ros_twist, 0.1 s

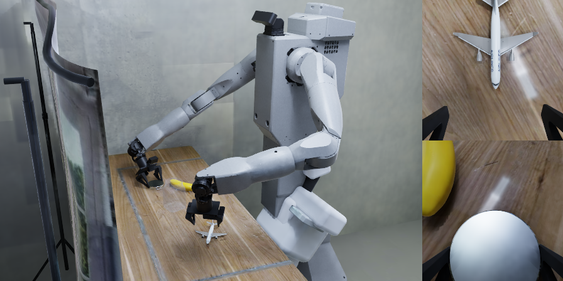R 625 -184 15, -32 67 -67, 90 43 1, 82. L 559 407 109, -17 -30 -94, -86 51 0, 89. Camera 1013 1698 936, -32 -88 -34, -94 34 0

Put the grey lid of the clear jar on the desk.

right_twist: {linear: {x: -0.003, y: 0.004, z: 0.000}, angular: {x: 0.00, y: 0.00, z: 0.00}}
right_gripper: {position: 0.070}
left_twist: {linear: {x: 0.000, y: 0.000, z: 0.000}, angular: {x: 0.00, y: 0.00, z: 0.00}}
left_gripper: {position: 0.090}
